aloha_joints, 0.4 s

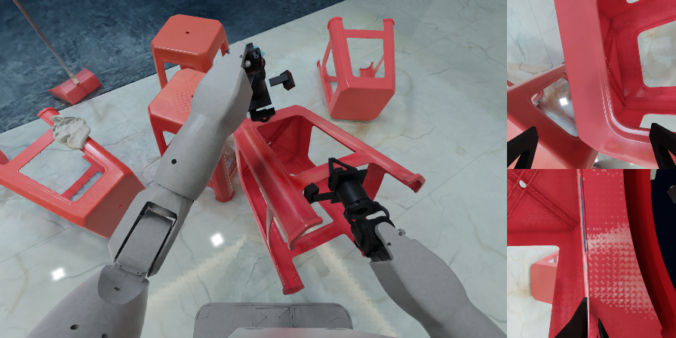R joints 14 -33 24 125 70 -26 22, 494 -141 619, 95 18 -27, 26 4 96, 6. L joints 36 11 -29 -81 -61 40 90, 694 41 609, 26 -20 -95, -95 -24 -21, 90. Torso joints -595. Base. Camera 161 60 1169, 50 0 -87, 0 -100 0
[0.626, 0.185, -0.501, -1.420, -1.068, 0.707, 1.566, 1.00, 0.247, -0.582, 0.411, 2.186, 1.217, -0.455, 0.386, 0.07, -0.595, 0.000, 0.000, 0.000]

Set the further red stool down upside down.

[0.570, 0.264, -0.510, -1.515, -1.085, 0.659, 1.540, 1.00, 0.131, -0.534, 0.449, 2.158, 1.272, -0.546, 0.626, 0.00, -0.595, 0.000, 0.000, -0.004]
